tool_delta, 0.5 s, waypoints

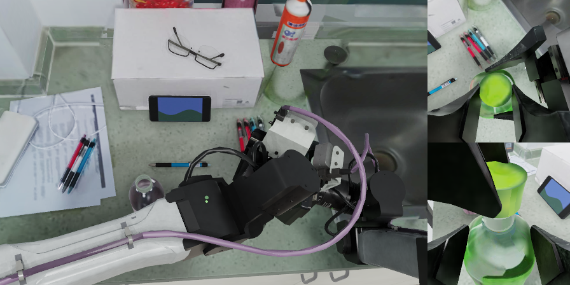R 140 642 267, -96 -4 27, 27 0 96, 79. L 139 571 265, 42 48 77, 88 -1 -48, 37. Camera 805, 6 88 47, 100 -7 0

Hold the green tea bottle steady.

R481492497500496512488 L488494500502498501463
